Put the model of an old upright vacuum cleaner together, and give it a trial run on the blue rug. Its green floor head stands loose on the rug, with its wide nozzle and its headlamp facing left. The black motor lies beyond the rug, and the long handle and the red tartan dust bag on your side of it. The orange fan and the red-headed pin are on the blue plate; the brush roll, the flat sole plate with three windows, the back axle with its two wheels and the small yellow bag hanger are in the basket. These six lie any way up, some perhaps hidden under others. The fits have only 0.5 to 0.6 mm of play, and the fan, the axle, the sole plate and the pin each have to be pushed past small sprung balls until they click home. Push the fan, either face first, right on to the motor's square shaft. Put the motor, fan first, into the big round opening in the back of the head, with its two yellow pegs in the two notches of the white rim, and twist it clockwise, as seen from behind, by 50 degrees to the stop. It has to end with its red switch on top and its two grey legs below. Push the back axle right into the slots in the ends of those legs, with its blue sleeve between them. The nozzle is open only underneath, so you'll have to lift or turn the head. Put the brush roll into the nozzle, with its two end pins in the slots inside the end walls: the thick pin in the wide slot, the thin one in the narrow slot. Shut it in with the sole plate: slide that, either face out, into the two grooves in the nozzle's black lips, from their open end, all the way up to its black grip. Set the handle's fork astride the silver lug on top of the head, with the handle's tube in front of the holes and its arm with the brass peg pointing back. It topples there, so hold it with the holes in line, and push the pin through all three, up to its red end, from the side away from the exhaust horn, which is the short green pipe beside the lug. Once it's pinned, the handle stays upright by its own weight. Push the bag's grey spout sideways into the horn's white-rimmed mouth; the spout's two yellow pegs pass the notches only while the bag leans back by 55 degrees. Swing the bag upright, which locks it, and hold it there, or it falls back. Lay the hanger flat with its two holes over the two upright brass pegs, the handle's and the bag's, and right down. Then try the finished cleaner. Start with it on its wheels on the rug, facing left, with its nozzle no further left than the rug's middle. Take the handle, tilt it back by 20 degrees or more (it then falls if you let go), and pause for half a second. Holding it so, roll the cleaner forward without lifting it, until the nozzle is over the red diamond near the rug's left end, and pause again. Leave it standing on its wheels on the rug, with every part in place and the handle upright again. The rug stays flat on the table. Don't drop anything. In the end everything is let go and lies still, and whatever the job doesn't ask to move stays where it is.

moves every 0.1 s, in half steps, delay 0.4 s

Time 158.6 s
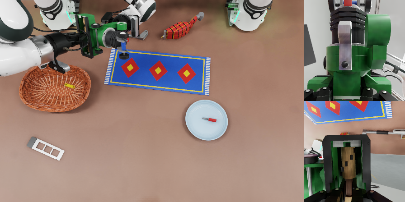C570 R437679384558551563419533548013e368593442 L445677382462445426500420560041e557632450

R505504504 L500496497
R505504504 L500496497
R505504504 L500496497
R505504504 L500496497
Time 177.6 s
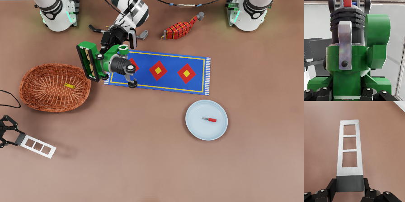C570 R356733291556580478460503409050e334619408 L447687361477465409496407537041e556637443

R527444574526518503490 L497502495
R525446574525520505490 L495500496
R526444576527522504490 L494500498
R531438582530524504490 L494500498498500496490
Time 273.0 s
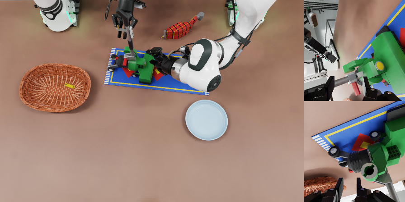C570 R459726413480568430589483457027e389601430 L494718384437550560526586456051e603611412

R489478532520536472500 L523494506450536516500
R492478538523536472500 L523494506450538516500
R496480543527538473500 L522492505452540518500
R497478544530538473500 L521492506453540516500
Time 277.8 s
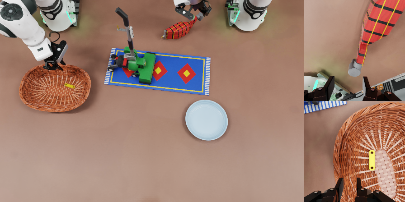C570 R387735377509599496469500405027e288644450 L558722449533590530426505567051e622590472

R504488451494502482500 L462472500500522513500
R507488454495500483500 L462472500500522513500
R507488454495500483500 L462472500498520512500
R507488454494500485500 L460472498498520512500
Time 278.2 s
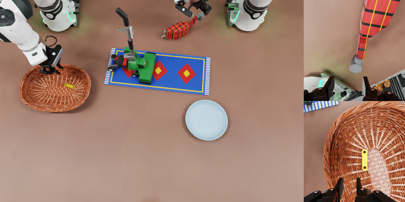C570 R385736373513599496468500405027e287648452 L560722451536589528432504574051e622590473

R508488455494502485500 L460472498498520512500
R512486460494502485500 L457474496500516513500
R515484466494500485500 L455474495500514513500
R515484469493500487500e493532499 L454474493498512512500
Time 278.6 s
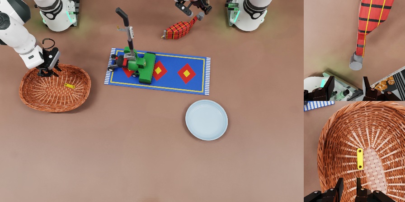C570 R383737371515599496468501405027e286649453 L561722452537589527437503577051e623590474

R517484470494500488500e493532499 L454472493498510512500
R517484470494500488500 L454472493498510512500
R516484471494500488500 L452472492498510512500
R515486476496500489500 L454474493498508512500
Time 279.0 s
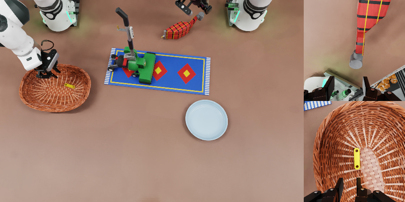C570 R382737369517599495467501406027e286650453 L561722453538589526439503579051e623590474

R512490482496500492500 L464480494500506510500
R510494490 L478488495501504506500
R507498498 L491498495
hold
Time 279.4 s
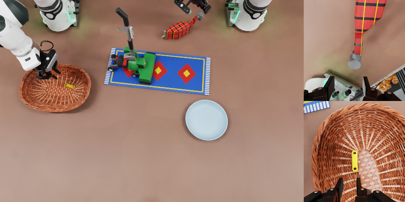C570 R383736367519598494467500406027e286651453 L559721453537590524441502581051e624590475

L502504501
R496502502 L500506503
R496502502 L500506503
R496502502 L500506503
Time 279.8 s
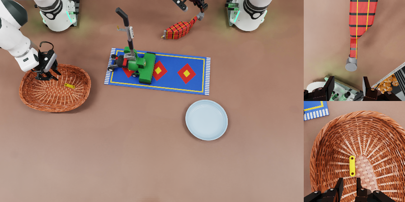C570 R384735365523597492467500406027e285655453 L555718452534591523443501582051e624590475

R496502502 L500506503
L500506503
L500504503
L500504503
hold
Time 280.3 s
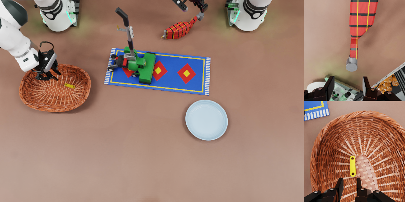C570 R384735365523597492467500406027e285655453 L555718452534591523443501582051e624590475

hold
hold
hold
hold
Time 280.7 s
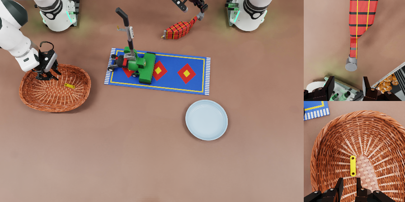C570 R384735365523597493467501406027e285655453 L556719452535591524443500582051e624590474

R503528497501500493508 L508526506500498500494
R509556495501500483508 L516552513500498500494
R516574493500500474507 L523570519500498500494
R519568492500500474500e493536505 L525568520
R523556493499500476500e494532501 L522560521
R526542493499500479500 L519550518
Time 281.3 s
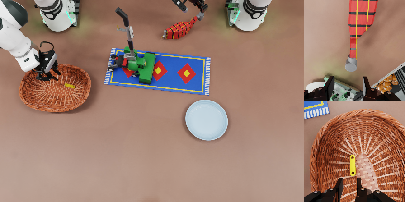C570 R384737365523597493467500405031e285655453 L556720452535591524443500582048e623590473

R525534495498500483500 L516542515
R525530495499498486500 L514534514
R527524496499498486500e500516487 L513528513
R529520496500498487500e500512484 L511524512
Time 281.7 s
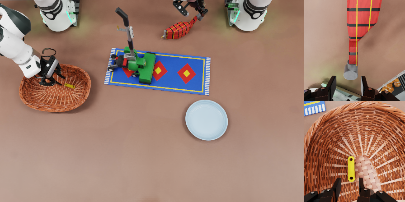C570 R384747365531595493467504406035e284659453 L558729454535591524444500583045e620590470

R527518496499500489500 L511522512
R524520496499500492500 L511522512
R523520498499500494500 L513524513
R521518499e502502481 L511522512
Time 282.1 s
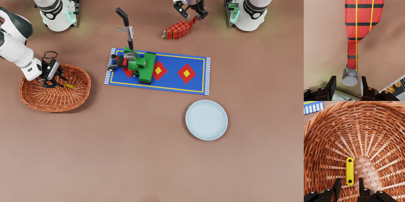C570 R385752364535594493467505406035e284660452 L560734455535590524445499583045e618590468

R520512501 L510516510
R519506502 L508510509
R513504503 L506506505
R512504504 L506506505
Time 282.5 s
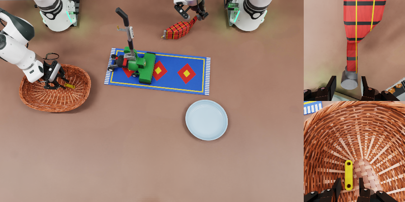C570 R387754363536593493468505405035e284661450 L561736456535590524445499583045e617590467

R509504505 L506506505
R506502505 L506504505
R505500504 L503502505
R503498503
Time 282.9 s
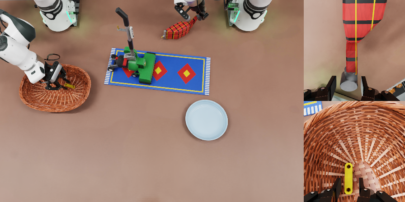C570 R388755363537593493469505405035e284661449 L561737456535590524445499583045e617590467

R503498503
hold
hold
hold
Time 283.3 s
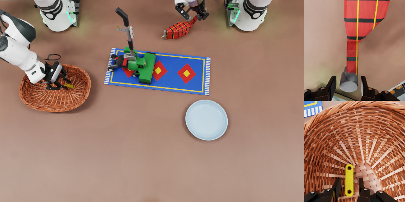C570 R389756363538592493468506405035e285661449 L562738457535590524443501582045e617590467

L500498497
L501498496
L501498496
L501498496
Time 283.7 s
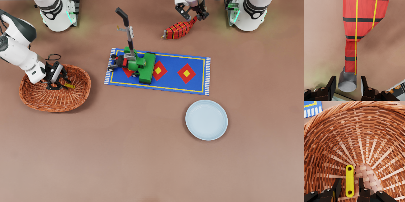C570 R389756363538592493468506406035e285661448 L562738457535590524443500582045e617590467

L501498496
R497498500500500500466 L501498496500502500460
R497498500500500500466 L503498497500502500460
R497498500500500500468 L503498497500502500460
R497498500500500500485 L501498498500502500469
R499498502500500500486 L501498498500502500469
R499498502500500500486 L501498498500502500469
R499498502500500500486
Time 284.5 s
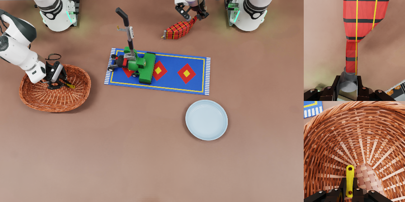C570 R389756363538592493468506405015e285661448 L562738457535591524442500582030e617590467

hold
hold
hold
hold
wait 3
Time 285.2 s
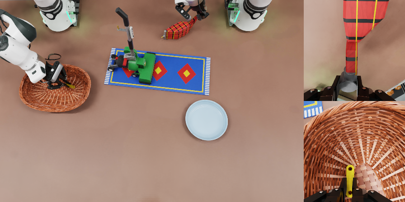C570 R389756363538592493468506405014e285661449 L562738457535591524443500582031e617590467

hold
R500490500 L502490501
R500480500 L502478501
R500446500 L500444500
R499418504 L497414500
R499396507 L490388500
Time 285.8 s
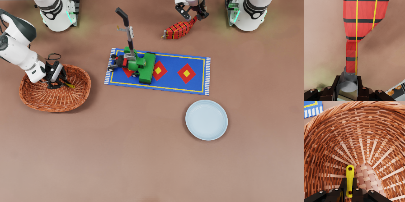C570 R389755364538592492468506406014e285661449 L562738457535591524443500582031e618590468

R495390509 L486376501
R495424509 L483406505
R494460508e504468514 L484442510
R498488506e503480505 L486474514
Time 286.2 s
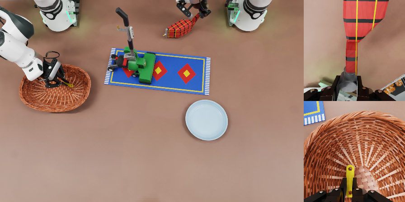C570 R390747362538592491467504406014e285659451 L564732457537590524444502583031e622590473

R499500504504498495490 L486492517506498502490
R501498498504498495490 L487498516507498501490
R503496497502498494490 L487498516507498501490
R499496494 L489498514507498501490
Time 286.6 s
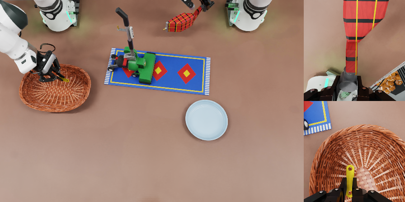C570 R389736363536593491467504406014e285654454 L564719455536591521444503583031e631592482

R498498490 L488500511
R496500492 L491502508
R498502493 L492502504
R500502497 L492500501
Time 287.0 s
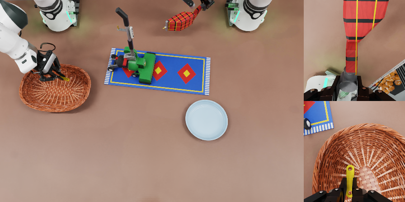C570 R390736365537593492467505406014e285653455 L563718456535591522443502582031e632592483

L493500499
L497498497
hold
L501498496
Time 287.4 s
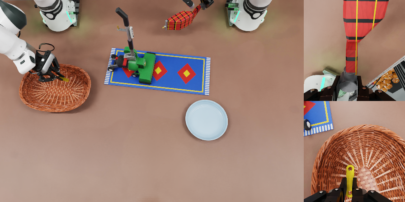C570 R389735364538592492468505406014e285653455 L563718457535590524443500582031e631591481

L503500497
L503500497
L503500497
L503500497
